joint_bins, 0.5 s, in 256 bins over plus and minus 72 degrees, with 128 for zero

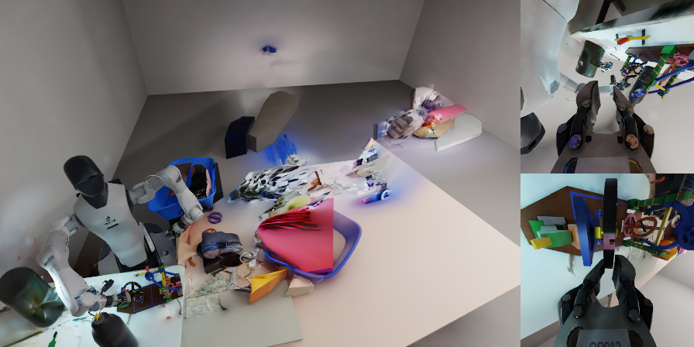R joints -164 83 114 -48 -74 -3 -68, 525 -35 181, -15 67 -73, 14 74 65, 13. L joints -51 -52 119 -110 -144 44 -71, 270 278 234, 5 -89 -45, 86 27 -43, 22. Camera 1532 217 1658, -66 42 -62, 53 85 0

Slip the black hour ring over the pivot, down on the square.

129 129 122 127 133 132 128 0 128 128 128 128 128 128 128 46
